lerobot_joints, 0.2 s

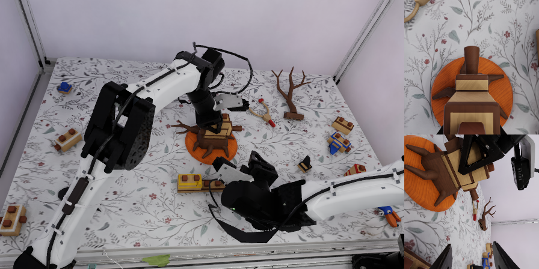R joints 76 118 67 -9 71 -15, 268 -54 101, 96 -11 -27, 23 -32 92, 49. L joints -36 144 131 -61 23 50, 405 17 82, -1 -48 -88, -100 1 0, 31. Camera -122 206 699, 62 -18 -77, -10 -98 15
{"right_j1.pos": 76.2, "right_j2.pos": 117.7, "right_j3.pos": 66.5, "right_j4.pos": -8.7, "right_j5.pos": 70.8, "right_j6.pos": -14.9, "right_grip.pos": 51, "left_j1.pos": -36.4, "left_j2.pos": 143.6, "left_j3.pos": 131.1, "left_j4.pos": -60.9, "left_j5.pos": 22.9, "left_j6.pos": 50.2, "left_grip.pos": 33}

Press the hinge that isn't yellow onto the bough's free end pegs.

{"right_j1.pos": 76.3, "right_j2.pos": 117.8, "right_j3.pos": 66.2, "right_j4.pos": -8.5, "right_j5.pos": 70.9, "right_j6.pos": -14.9, "right_grip.pos": 52, "left_j1.pos": -36.4, "left_j2.pos": 143.6, "left_j3.pos": 131.1, "left_j4.pos": -60.9, "left_j5.pos": 22.9, "left_j6.pos": 50.2, "left_grip.pos": 19}
